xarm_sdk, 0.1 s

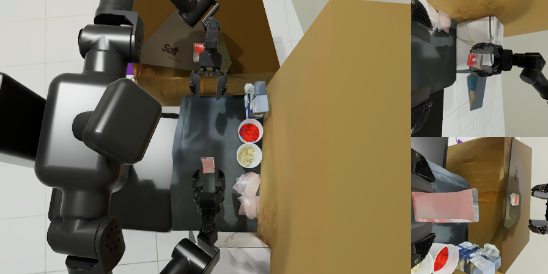R 265 -21 241, -6 87 -49, 99 9 5, 41. L 243 231 313, 0 -94 -35, -100 -1 2, 61. Camera 263 -139 1436, -2 20 -98, 100 7 0
right.set_servo_cartesian([265.0, -21.2, 240.9, 174.5, -60.8, 100.0])
right.set_gripper_position(427)
left.set_servo_cartesian([242.8, 231.5, 313.3, 176.4, -69.2, -86.1])
left.set_gripper_position(628)

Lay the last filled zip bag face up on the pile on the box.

right.set_servo_cartesian([264.4, 11.1, 267.9, 174.8, -72.8, 97.7])
right.set_gripper_position(388)
left.set_servo_cartesian([257.2, 172.7, 327.3, 178.0, -84.0, -87.7])
left.set_gripper_position(616)
